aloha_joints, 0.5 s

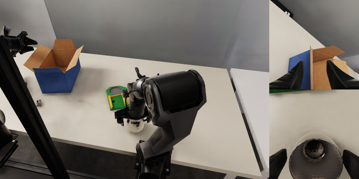R joints 31 71 -22 -2 32 13, 174 -205 46, 24 7 -97, 33 -94 1, 97. L joints 40 103 -65 -82 50 55, 445 394 187, 82 -37 -44, 11 -65 75, 40. Camera -316 -294 630, 75 15 -64, 20 -98 1
[0.706, 1.794, -1.137, -1.423, 0.870, 0.963, 0.40, 0.546, 1.246, -0.389, -0.040, 0.564, 0.223, 0.97]

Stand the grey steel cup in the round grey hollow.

[0.706, 1.794, -1.137, -1.423, 0.870, 0.963, 0.40, 0.546, 1.246, -0.389, -0.040, 0.564, 0.211, 0.74]
